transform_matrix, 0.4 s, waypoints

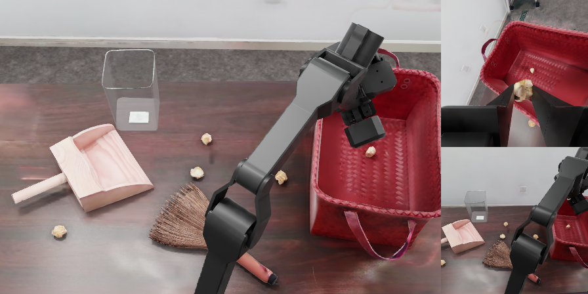R 277 -423 281, 34 -56 -75, -92 -5 -39, 18. Camera -287 37 1074, 55 -18 -81, -31 -95 0
matrix: -0.183 -0.922 0.342 0.277 -0.824 -0.046 -0.565 -0.423 0.536 -0.386 -0.751 0.281; gripper: 0.018

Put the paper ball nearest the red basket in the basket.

matrix: -0.131 -0.962 0.239 0.283 -0.902 0.016 -0.431 -0.499 0.411 -0.272 -0.870 0.101; gripper: 0.000
